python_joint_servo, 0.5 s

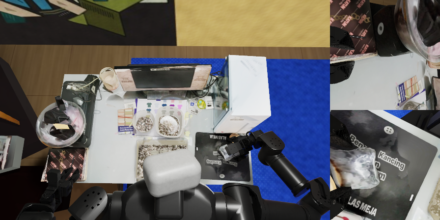R joints 18 -74 9 -114 14 -2 68, 266 -353 59, -9 20 -97, 92 40 0, 75. L joints -75 144 -129 -130 54 2 -10, 150 478 137, 64 -8 -76, -13 -99 0, 22. Camera 56 12 1381, 32 0 -95, 1 -100 0
right.servo_j([0.312, -1.296, 0.158, -1.983, 0.250, -0.035, 1.185])
right.gripper.move(0.075)
left.servo_j([-1.316, 2.508, -2.257, -2.277, 0.948, 0.028, -0.171])
left.gripper.move(0.022)

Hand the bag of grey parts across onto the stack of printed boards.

right.servo_j([0.127, -1.131, 0.328, -2.121, 0.210, 0.272, 1.177])
right.gripper.move(0.064)
